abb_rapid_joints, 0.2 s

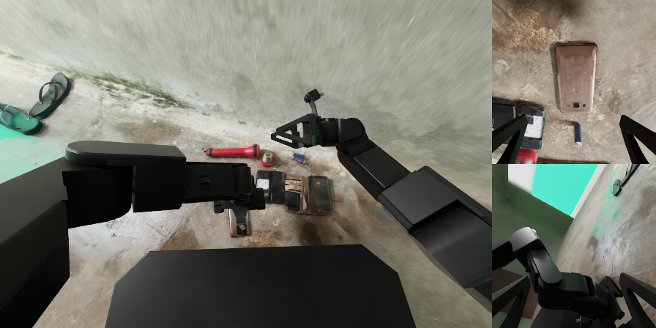R joints -27 20 36 -56 -111 46 68, 550 -65 333, -1 100 0, 50 0 -87, 95. L joints 47 -9 -102 71 -61 -62 20, 447 40 102, -1 1 -100, -6 100 2, 99. Torso joints 323. Base. Camera 222 22 766, 49 -1 -87, -3 -100 -1
T_ROB_R: MoveAbsJ [-27.2,20.1,35.6,-56.1,-111.4,46.2,68.3], vmax, fine, tool0;
T_ROB_R: g_MoveTo 94.7;
T_ROB_L: MoveAbsJ [47.2,-9.5,-102.0,71.3,-60.7,-61.5,20.2], vmax, fine, tool0;
T_ROB_L: g_MoveTo 99.5;
Set_torso [322.9];
Set_base [0.0,0.0,0.0];

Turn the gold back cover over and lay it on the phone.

T_ROB_R: g_MoveTo 95.2;
T_ROB_L: MoveAbsJ [47.2,-9.6,-101.7,71.3,-60.7,-61.5,20.2], vmax, fine, tool0;
T_ROB_L: g_MoveTo 100.0;
